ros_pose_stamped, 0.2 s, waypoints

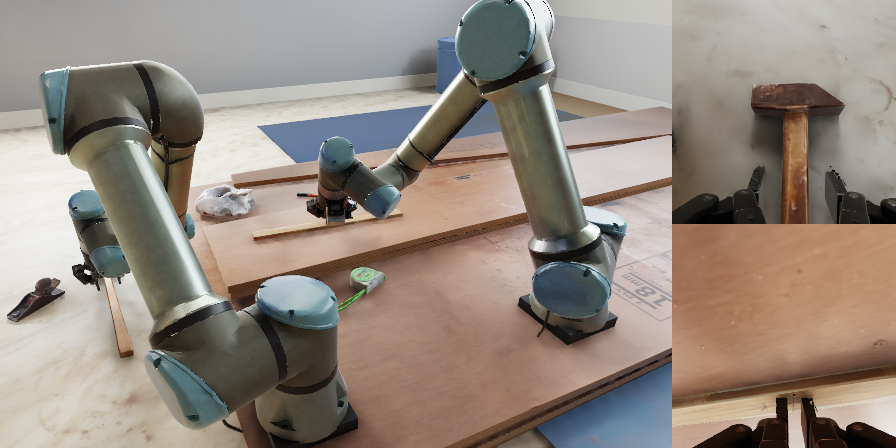R 504 27 160, 57 -19 -80, 31 95 0, 12. L 652 601 20, 41 5 -91, 10 -99 0, 48. Camera -509 472 737, 80 -37 -47, -41 -91 0
right_pose: {position: {x: 0.5038, y: 0.0266, z: 0.1596}, orientation: {x: 0.149, y: 0.938, z: -0.050, w: 0.310}}
right_gripper: {position: 0.0123}
left_pose: {position: {x: 0.6523, y: 0.6010, z: 0.0202}, orientation: {x: -0.976, y: -0.050, z: -0.213, w: 0.013}}
left_gripper: {position: 0.0475}

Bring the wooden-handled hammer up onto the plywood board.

right_pose: {position: {x: 0.5024, y: 0.0260, z: 0.1576}, orientation: {x: 0.149, y: 0.938, z: -0.050, w: 0.309}}
right_gripper: {position: 0.0000}
left_pose: {position: {x: 0.6523, y: 0.6010, z: 0.0202}, orientation: {x: -0.976, y: -0.051, z: -0.213, w: 0.013}}
left_gripper: {position: 0.0079}
